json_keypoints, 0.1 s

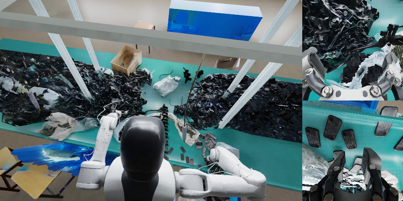R 224 -497 48, 2 -1 -100, -1 100 -1, 34. L 554 243 223, 79 -12 -60, -15 -99 0, 120. Camera -102 -49 1362, 56 3 -83, 7 -100 1
{"right": {"points": [221.2, -495.8, 167.6, 224.3, -524.0, 47.9, 224.0, -469.8, 47.4]}, "left": {"points": [458.3, 257.3, 294.8, 542.9, 173.2, 223.5, 564.2, 311.8, 223.1]}}

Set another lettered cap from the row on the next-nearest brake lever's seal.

{"right": {"points": [217.3, -504.2, 155.8, 222.0, -529.4, 35.6, 213.1, -477.4, 35.9]}}
